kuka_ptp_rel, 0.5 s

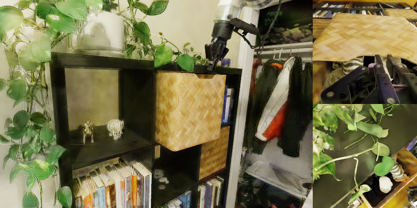R joints 5 -26 7 -130 0 119 13, 473 96 353, 23 0 -97, 3 100 1, 14. Camera 74 699 319, 77 -61 -18, -62 -79 3

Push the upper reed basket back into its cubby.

PTP_REL {A1 -1.26, A2 -1.33, A3 2.88, A4 -15.60, A5 -2.12, A6 22.45, A7 3.33}
GRIP(14.9)
